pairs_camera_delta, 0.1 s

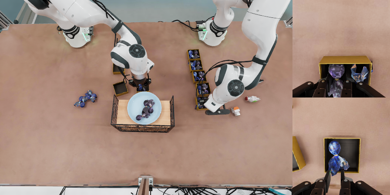R -36 -66 943, 2 37 93, 100 -5 0, 23. L 387 39 957, 2 23 97, -100 5 1, 24. Camera 934, -2 -35 -94

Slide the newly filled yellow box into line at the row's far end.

R: position x=+0 y=-3 z=-2 rotation rx=+0.2 ry=-0.2 rz=-0.2 grip=-1 | L: position x=+2 y=-14 z=-4 rotation rx=-0.3 ry=-0.4 rz=-0.2
